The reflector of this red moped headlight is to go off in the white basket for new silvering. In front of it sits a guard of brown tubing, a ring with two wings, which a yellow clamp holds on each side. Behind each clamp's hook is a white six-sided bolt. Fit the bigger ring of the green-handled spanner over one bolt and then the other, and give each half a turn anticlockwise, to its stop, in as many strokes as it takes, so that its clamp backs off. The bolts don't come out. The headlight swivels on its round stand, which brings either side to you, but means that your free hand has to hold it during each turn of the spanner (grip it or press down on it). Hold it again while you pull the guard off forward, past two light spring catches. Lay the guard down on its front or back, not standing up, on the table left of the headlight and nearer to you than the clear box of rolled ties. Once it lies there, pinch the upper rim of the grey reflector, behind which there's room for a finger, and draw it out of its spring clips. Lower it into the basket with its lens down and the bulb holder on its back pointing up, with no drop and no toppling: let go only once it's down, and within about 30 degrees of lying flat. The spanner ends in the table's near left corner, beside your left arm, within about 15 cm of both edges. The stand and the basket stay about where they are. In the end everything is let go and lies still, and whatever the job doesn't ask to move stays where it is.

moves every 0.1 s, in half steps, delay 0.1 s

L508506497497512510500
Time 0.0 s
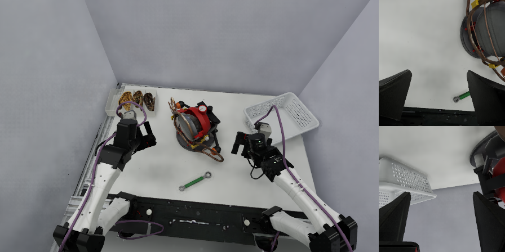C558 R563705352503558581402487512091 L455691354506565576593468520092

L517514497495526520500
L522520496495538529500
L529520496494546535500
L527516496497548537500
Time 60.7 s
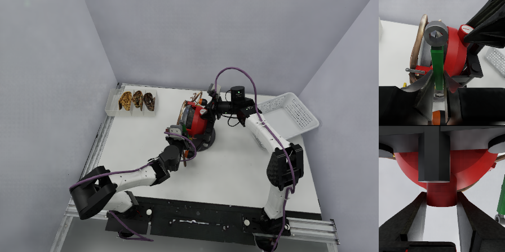C558 R516693388411531532467501406042 L499692364520498598594471481015

R497498496 L494502481
R497498496 L491504478
R497498496 L488504474
R499498497 L487504473
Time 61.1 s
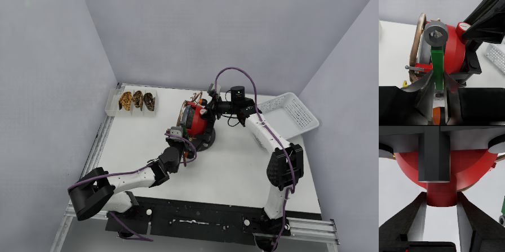C558 R516693388411531532467501406042 L501694361523500597594474478015

R499498497 L479492480502492492490
R499498497 L479466465511486487490
R498498495 L485452445517484484490
R498498495 L484458452516484486490
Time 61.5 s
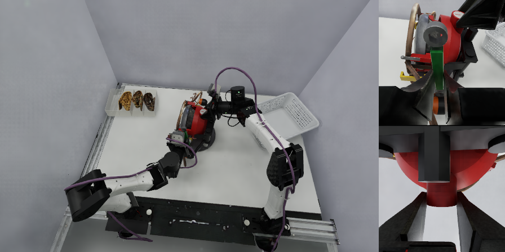C558 R516693388410531532467501406042 L504693352528498596593475472015

R497498496 L480442463513482488490
R497498496 L470416480509476487490
R499498497 L473392478508476484490
R499498497502498501528 L455394500513490488490
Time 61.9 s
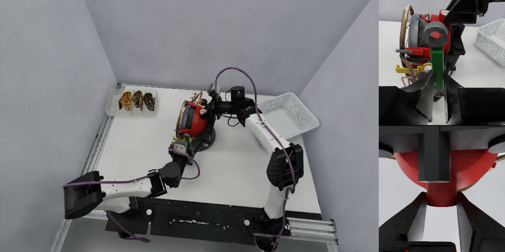C558 R516693388411531532467501406042 L505688345528495596593476471015

R500498496502498501528 L427418530514500498490
R499498497502498501524 L419454542513502506490
R496506512 L425476538515514514490
R497520519 L447494525516528521490
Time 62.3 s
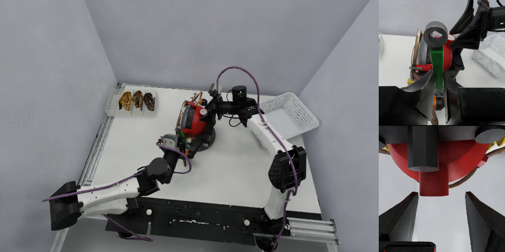C558 R516690384409530530469501405069 L494676349528488595592475469015

R498516521501518498500 L458504517518538527490
R498506521501534498500 L460496513521540526490
R500506522501550498500 L479490501523546525490
R504490520503560499500 L490492497523548525490
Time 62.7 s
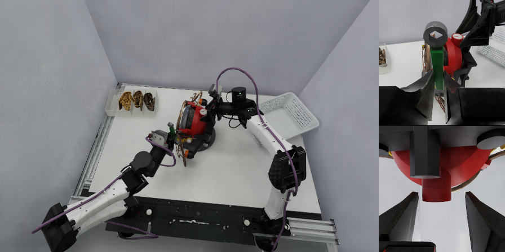C558 R517695385413533536461498408069 L486677352545487588588490454015

R502466523510564503500 L496494498523548525490
R509456531513568504500 L498488499526548524490
R511462532511568505500 L497480505529548523490
R513470531509570504500 L497476514530548521490
